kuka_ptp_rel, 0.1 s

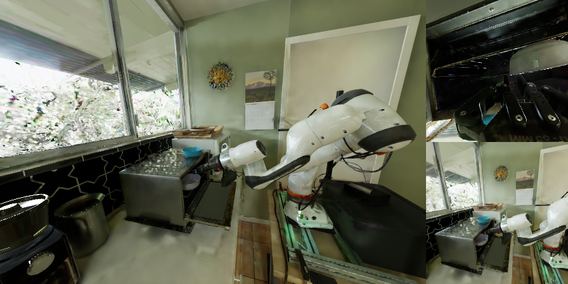R joints -43 -49 77 -157 2 196 65, 513 241 205, 90 -4 -43, 14 97 21, 24. Camera 209 772 480, 35 -91 -20, -93 -35 -4

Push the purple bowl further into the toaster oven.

PTP_REL {A1 4.36, A2 -1.61, A3 -2.01, A4 -1.42, A5 0.48, A6 -2.37, A7 0.29}
GRIP(23.9)
